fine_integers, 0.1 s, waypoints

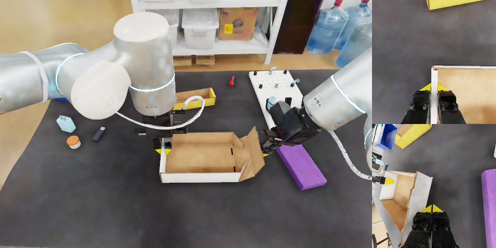R 554 -162 36, 1 55 -83, 22 -81 -54, 0. L 578 101 27, 0 -3 -100, -1 -100 3, 9. Camera 173 35 595, 67 0 -75, -1 -100 -1
55354,-16218,3564,-25433,-2825,-1013,0,57755,10128,2675,31155,-181,-72,870

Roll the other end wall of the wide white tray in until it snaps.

55383,-13998,3939,-25449,-953,-487,40,57806,10155,2680,31227,-235,36,0
